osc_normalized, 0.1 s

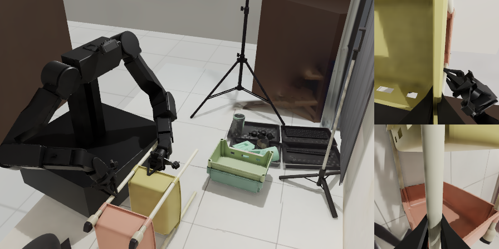R 433 -303 296, 51 10 -85, 84 12 52, 14. L 482 -126 299, 13 -98 -16, 3 -16 99, 2. Base. Camera 1263 -1080 1403, -43 70 -56, 85 52 0

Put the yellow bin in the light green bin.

[0.000, -0.003, 0.000, 0.000, 0.000, 0.000, 1.00, -0.003, 0.027, 0.000, -0.011, 0.004, 0.010, 1.00, 0.000, 0.000, 0.000]
